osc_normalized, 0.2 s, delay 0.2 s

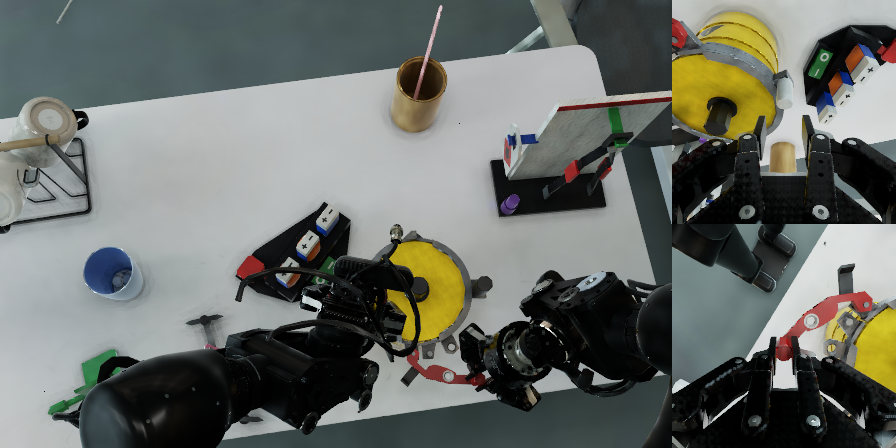R 225 -193 164, -12 20 -97, 85 53 1, 17. L 358 -40 209, 39 -17 -91, 41 91 0, 35. Camera 184 16 1219, 27 -4 -96, -14 -99 0

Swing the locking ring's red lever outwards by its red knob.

[-0.026, 0.023, 0.000, 0.005, -0.001, -0.095, 1.00, 0.000, 0.000, 0.000, 0.000, 0.000, 0.000, 0.18]
